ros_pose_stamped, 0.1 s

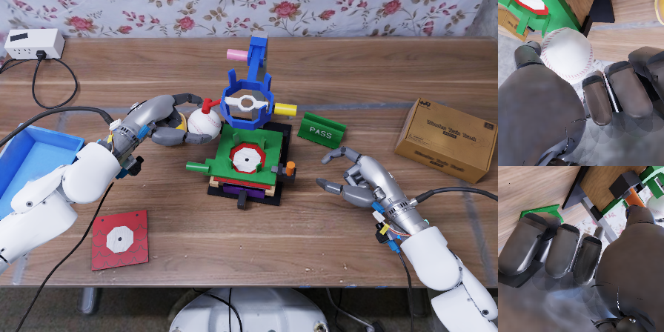R 506 -170 129, 29 85 -44, -93 36 7, 38, tips -49 -137 236, -47 -185 236, -19 -143 134, -1 -140 129, 18 -149 122. L 608 85 168, 6 -72 -69, 99 15 -7, 65, tips -67 128 229, -69 209 228, -29 149 127, -8 150 123, 8 157 114. Camera 149 -4 863, 46 -1 -89, -4 -100 -1
right_pose: {position: {x: 0.5060, y: -0.1699, z: 0.1291}, orientation: {x: -0.466, y: 0.709, z: 0.323, w: 0.419}}
right_gripper: {position: 0.0376}
right_thumb: {thumb_x: -0.0494, thumb_y: -0.1365, thumb_z: 0.2357}
right_index: {index_x: -0.0467, index_y: -0.1848, index_z: 0.2359}
right_middle: {middle_x: -0.0189, middle_y: -0.1426, middle_z: 0.1337}
right_ring: {ring_x: -0.0011, ring_y: -0.1402, ring_z: 0.1287}
right_little: {little_x: 0.0184, little_y: -0.1488, little_z: 0.1224}
left_pose: {position: {x: 0.6077, y: 0.0855, z: 0.1681}, orientation: {x: 0.589, y: 0.706, z: -0.282, w: 0.276}}
left_gripper: {position: 0.0652}
left_thumb: {thumb_x: -0.0671, thumb_y: 0.1284, thumb_z: 0.2286}
left_index: {index_x: -0.0689, index_y: 0.2086, index_z: 0.2281}
left_middle: {middle_x: -0.0290, middle_y: 0.1492, middle_z: 0.1269}
left_ring: {ring_x: -0.0083, ring_y: 0.1501, ring_z: 0.1228}
left_little: {little_x: 0.0084, little_y: 0.1573, little_z: 0.1136}

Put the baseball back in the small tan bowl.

right_pose: {position: {x: 0.5060, y: -0.1699, z: 0.1293}, orientation: {x: -0.466, y: 0.709, z: 0.323, w: 0.419}}
right_gripper: {position: 0.0403}
right_thumb: {thumb_x: -0.0493, thumb_y: -0.1366, thumb_z: 0.2357}
right_index: {index_x: -0.0465, index_y: -0.1845, index_z: 0.2359}
left_pose: {position: {x: 0.6301, y: 0.1136, z: 0.1580}, orientation: {x: 0.560, y: 0.737, z: -0.253, w: 0.282}}
left_gripper: {position: 0.0501}
